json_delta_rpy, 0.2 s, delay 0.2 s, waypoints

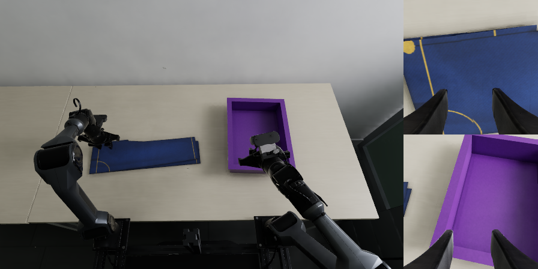R 239 -228 237, 69 11 -71, 15 -99 0, 35. L 347 384 64, -1 -1 -100, 1 -100 1, 41. Camera -102 -39 968, 49 0 -87, 0 -100 -1

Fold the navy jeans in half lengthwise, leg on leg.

{"right": {"position": {"x": 0.7, "y": 0.4, "z": 0.2}, "rotation": {"roll": -0.3, "pitch": 0.1, "yaw": -0.4}, "grip": 0.36}, "left": {"position": {"x": -0.6, "y": -59.4, "z": 6.5}, "rotation": {"roll": 0.0, "pitch": 0.5, "yaw": 0.6}}}
